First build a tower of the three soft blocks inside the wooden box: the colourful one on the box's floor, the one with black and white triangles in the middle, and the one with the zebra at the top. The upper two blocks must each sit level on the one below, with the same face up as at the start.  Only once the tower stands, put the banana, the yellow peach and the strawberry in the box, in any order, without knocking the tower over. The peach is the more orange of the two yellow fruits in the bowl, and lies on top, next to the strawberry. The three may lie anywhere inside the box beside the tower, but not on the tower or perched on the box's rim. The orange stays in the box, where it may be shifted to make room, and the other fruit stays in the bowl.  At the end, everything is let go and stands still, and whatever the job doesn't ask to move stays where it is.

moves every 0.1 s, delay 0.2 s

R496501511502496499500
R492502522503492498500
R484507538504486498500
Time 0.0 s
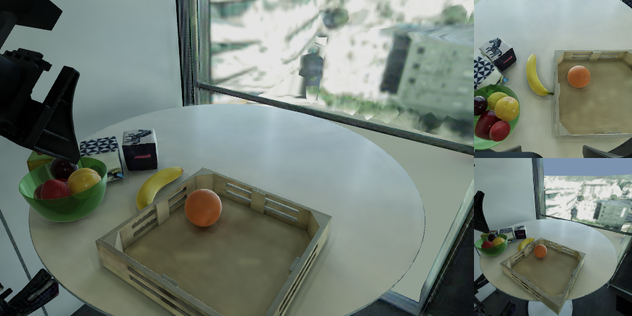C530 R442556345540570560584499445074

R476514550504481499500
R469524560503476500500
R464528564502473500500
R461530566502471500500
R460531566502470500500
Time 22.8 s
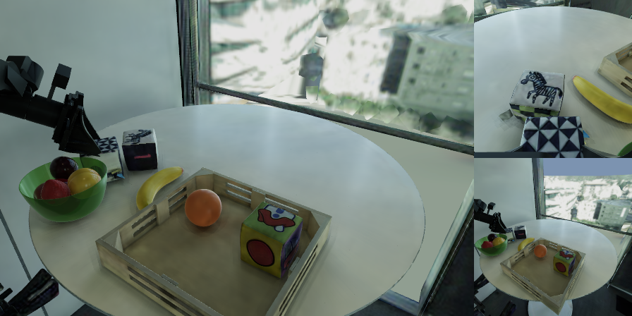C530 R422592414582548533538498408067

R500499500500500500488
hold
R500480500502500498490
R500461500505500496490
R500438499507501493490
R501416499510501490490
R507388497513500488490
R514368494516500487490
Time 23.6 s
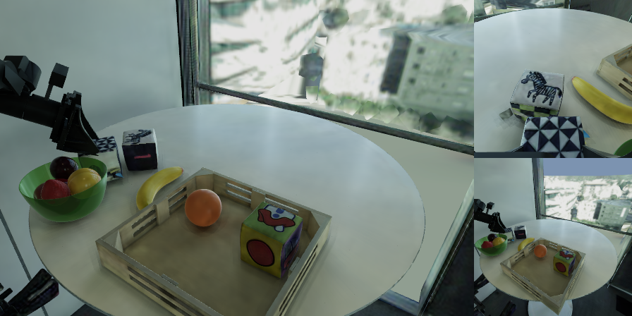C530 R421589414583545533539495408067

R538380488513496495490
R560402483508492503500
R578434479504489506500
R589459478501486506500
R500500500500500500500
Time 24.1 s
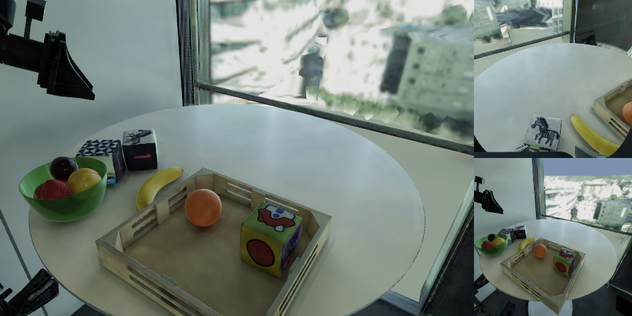C530 R433553412582538542544505410052

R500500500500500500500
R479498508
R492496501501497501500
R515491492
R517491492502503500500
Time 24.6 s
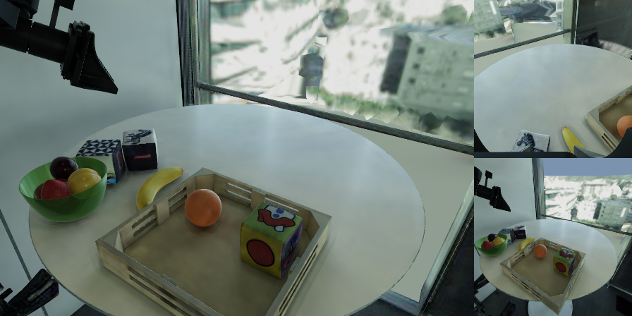C530 R439554410580540544546504411053

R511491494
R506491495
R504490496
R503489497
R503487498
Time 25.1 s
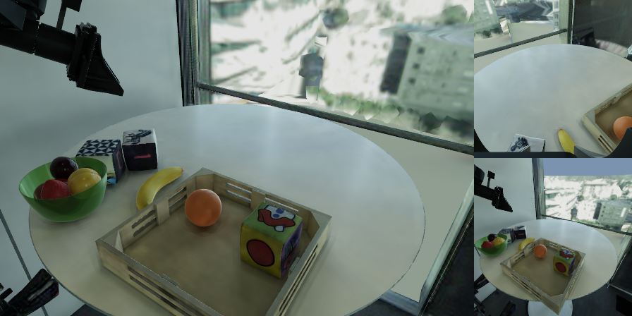C530 R442555409581541541544503410053

R501488498
R500491499
R499495501
hold
R500503502
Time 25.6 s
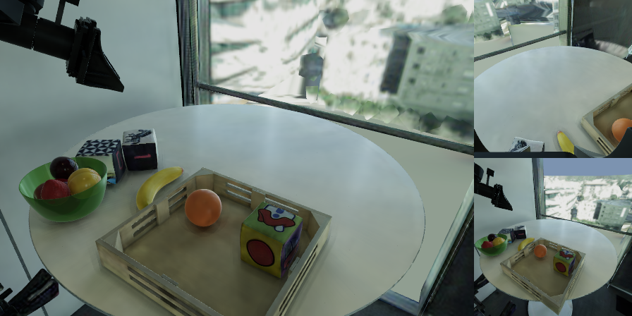C530 R443551408582540542544506410053

R500503502
R496488502504491499521
R492472503508483498521
R489484503504476498511
R489493508501472498500
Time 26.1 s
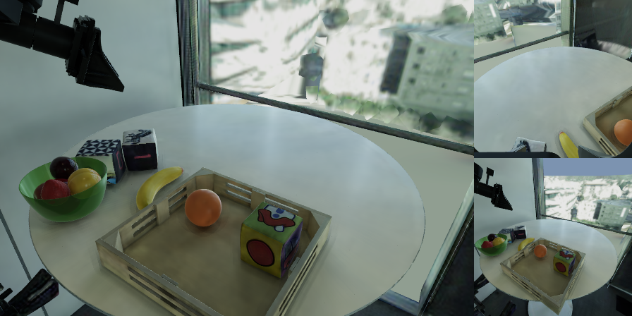C530 R442552408578540547549506413076

R488511511497470499500
R485528513492469499500
R483539512489468500500
R481539510489467500500
R481534509490467500500
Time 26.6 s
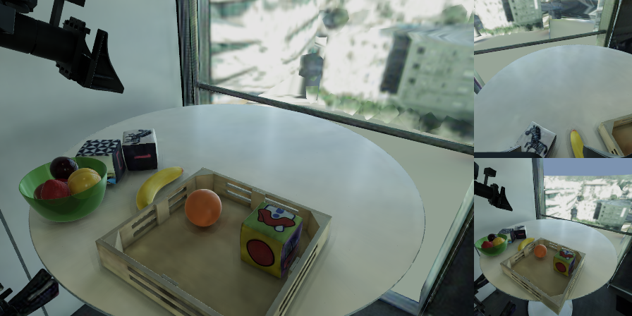C530 R438556408558544568575504434075

R481532508491467500500
R481529507493468500500
R480531506493468501500
R479536505493467501500
R478539506492467501500
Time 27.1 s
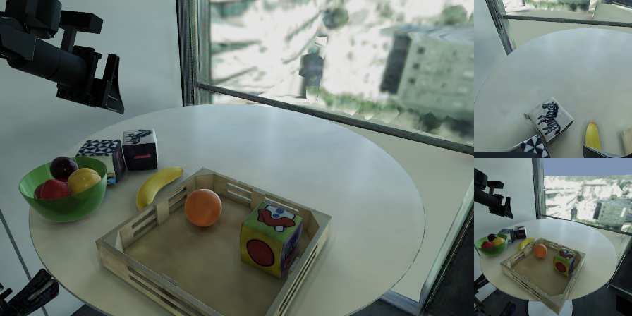C530 R433566409529553580594501465075

R479545506492471500500
R480550505492474500500
R483546502493481501500
R488539500494487501500
R494529500496493501500
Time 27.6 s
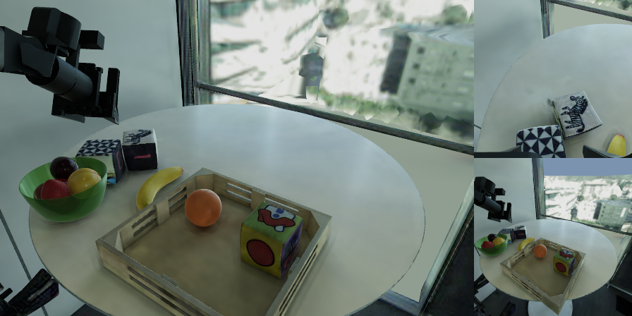C530 R426576411502557582600501497075

R498521501497496500500
R500518501497498500500
R501518500497499500500
R501519500497499500500
R501519500497499501500
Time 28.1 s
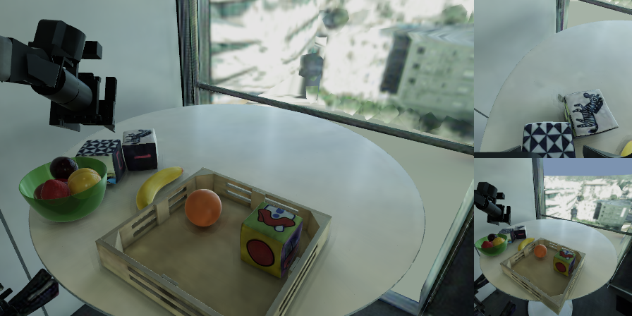C530 R424578411497558582600501503075

R501518499496500501500
R500514498497500501500
R500506498
hold
R500497500
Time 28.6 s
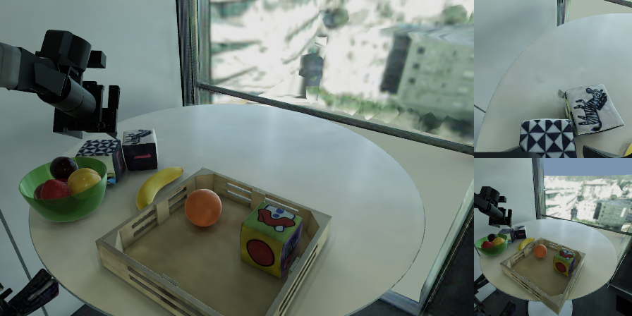C530 R424584411496560580600502504075

R500497500
R500497500
R500497500
R500497500
R500497500
R500497500
R500497500
R500498500
R500498500
R500498500
R500498500
R500498500
R500498500
R500498500
R501500501500499500500
R502503502500498500500
R503504503
R503506504500497499500
R502508504
R501509505
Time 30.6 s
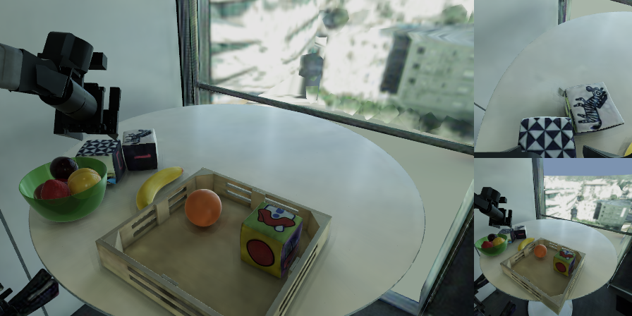C530 R425584410495560580600502505075

R501510505
R501510504
R501511504
R501511503
R501511503
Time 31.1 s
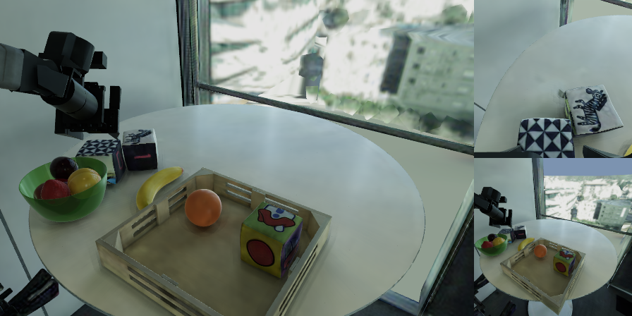C530 R425583411494559580600501507075

R501510502
R500505502
R501500502
R500496502
R500496502
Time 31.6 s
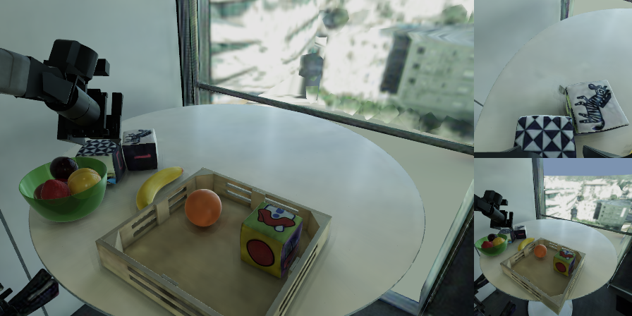C530 R425587411493561579600502507075

R500496502
R501496502
R501496502
R500496501
R500498500
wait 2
R501500499
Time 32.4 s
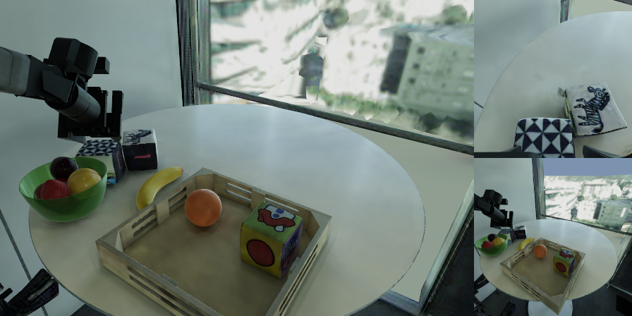C530 R425586411494560580600501507075

hold
hold
R502500499
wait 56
R500503500
R500506500
R500506500
R500508500
R500510500
R500511500
R500512500
R500514499
R499515499
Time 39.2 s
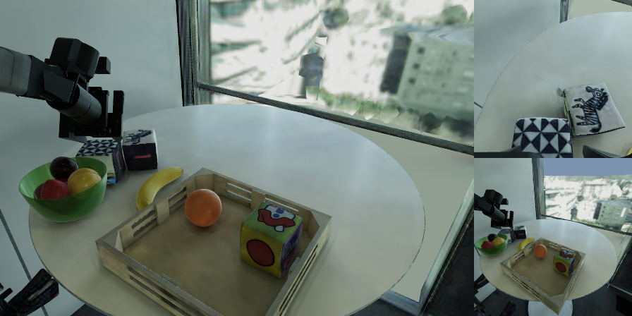C530 R426586412494560580600501507075

R499515498
R499515498
R499514498
R499514498
R499514498
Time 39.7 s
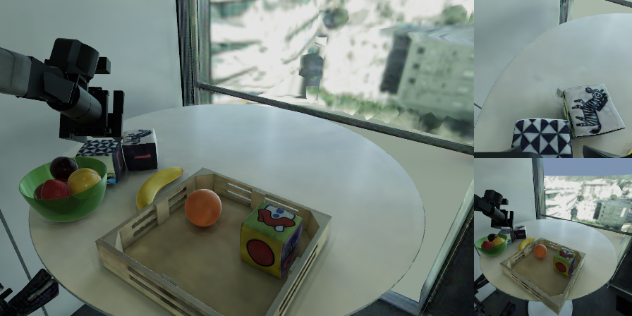C530 R426586412494559580600501507075

R499513498
R500509500
R500504500
hold
hold
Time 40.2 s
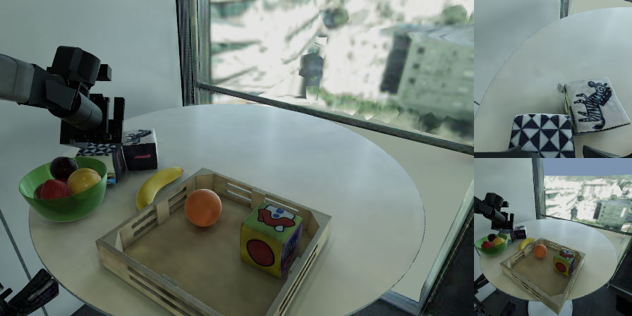C530 R426590411493560579600501507075

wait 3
R500497500
R500495500
R500491500
R500487500
R500482499
R500476500
R500476501
R500477501
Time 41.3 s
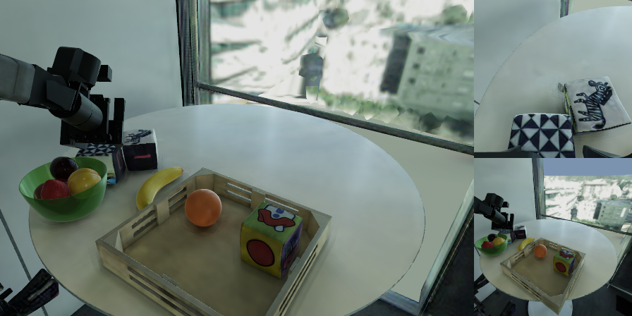C530 R426590411493561579600502507075

R500480501
R500481500
R500480501
R500480502
R501481502
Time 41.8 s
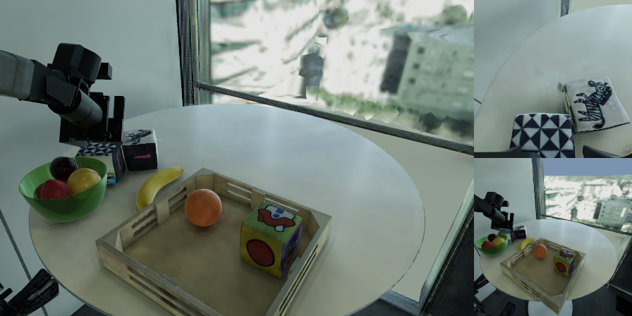C530 R426589411493562578600502507075

R500483501
R500488500
R500494500
hold
R500504500
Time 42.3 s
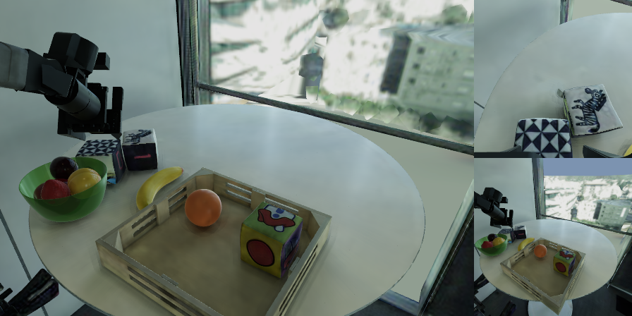C530 R426583411494560580600501507075

R500504500
R500503500
R500503500
R500503500
R500503500
R500503500
R500503500
R500503500
R500503500
R500503500
R500503500
R500503500
R500503500
R500506500
R500508500
R499510501
R500511501
R500512501
R500513500
R500513500
R500514499
R500514499
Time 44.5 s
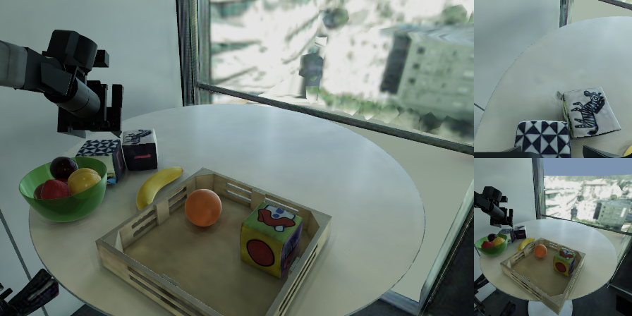C530 R426583412494559580600501507075

R500514499
R500512498
R500508499
hold
R501497501
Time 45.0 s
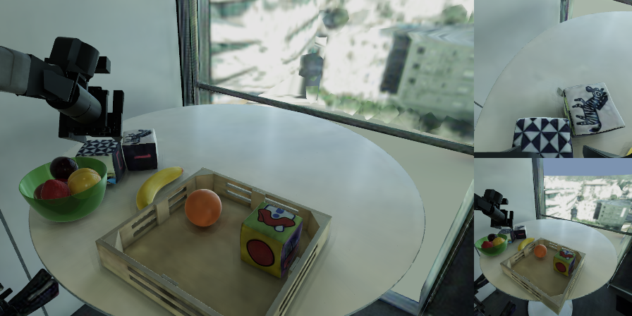C530 R426587411493561579600502507075

R501497501
R501498500
hold
hold
hold
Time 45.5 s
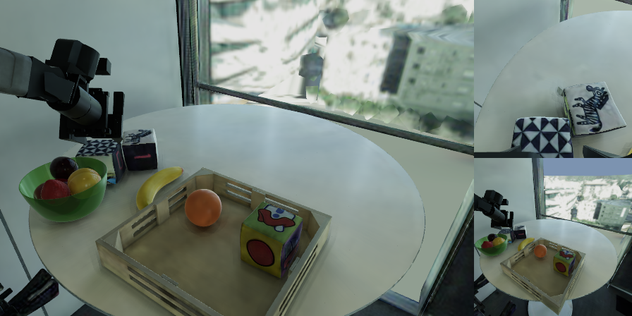C530 R426587411494560579600501507075

hold
hold
hold
hold
R499498500
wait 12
R499498500
R499498500
R499498500
R499498500
R499498500
R499498500
R499498500
R499498500
R499498500
R499498500
R499498500
hold
hold
hold
hold
hold
hold
hold
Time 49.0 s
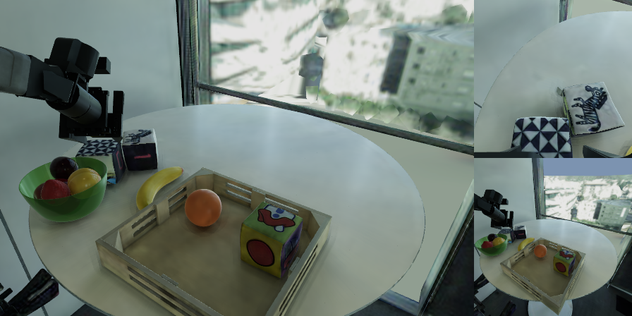C530 R426586411494560580600501507075

hold
R499501500
R499500500
R499501500
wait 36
R500503500
R500506500
R500505501
R500505502
R501503504
R501504504
R501505504
R501505504
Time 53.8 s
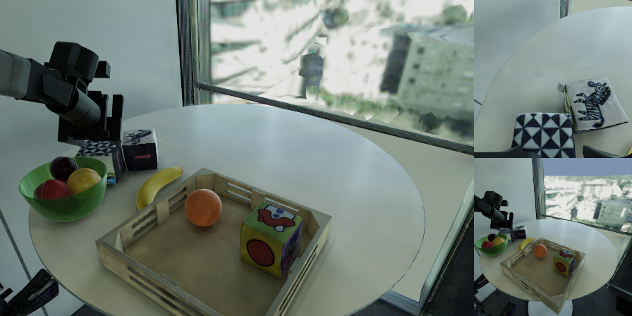C530 R425588410494561579600502507075

R501505504
R501505504
R501504504
R501503504
R501503504
